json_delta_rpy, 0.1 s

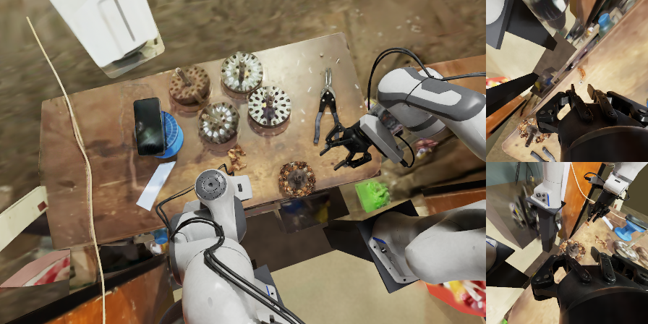R 293 -128 164, -20 79 -58, 89 39 23, 57. L 316 204 61, -5 0 -100, 84 54 -4, 36. Camera 241 167 1133, 15 -6 -99, -39 -92 0

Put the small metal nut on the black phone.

{"right": {"position": {"x": -2.3, "y": 9.0, "z": -11.7}, "rotation": {"roll": 2.4, "pitch": 3.2, "yaw": -2.3}, "grip": 0.58}, "left": {"position": {"x": 0.0, "y": -0.1, "z": -2.8}}}
